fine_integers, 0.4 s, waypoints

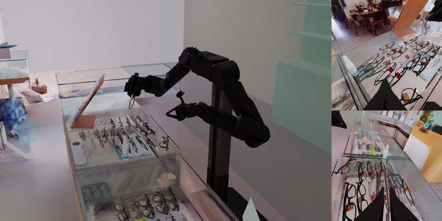R 534 -138 408, 38 89 -24, 91 -32 25, 8. L 448 204 400, 72 -63 -29, -68 -73 -7, 0. Base. Camera 1082 1690 1010, -36 -87 -34, -92 39 0
53421,-13842,40811,-15984,-13966,-14895,831,44787,20440,39963,20749,-8790,15937,0,0,0,0

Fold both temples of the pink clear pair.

55503,-18613,38260,-19438,-14288,-14470,0,46458,24980,37437,23699,-6035,15633,0,-6,9,5
